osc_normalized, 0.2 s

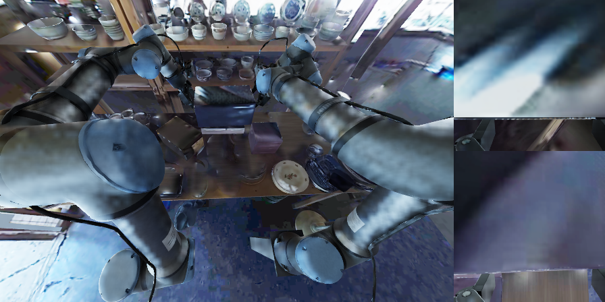R 694 -182 285, 17 42 -89, 98 4 21, 88. L 682 128 285, 1 -42 -91, -100 -4 0, 88. Camera 81 6 760, 52 -6 -85, -5 -100 3

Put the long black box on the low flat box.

[0.252, 0.011, -0.034, 0.002, 0.001, -0.025, -1.00, 0.279, 0.007, -0.033, -0.008, 0.009, -0.020, -1.00]
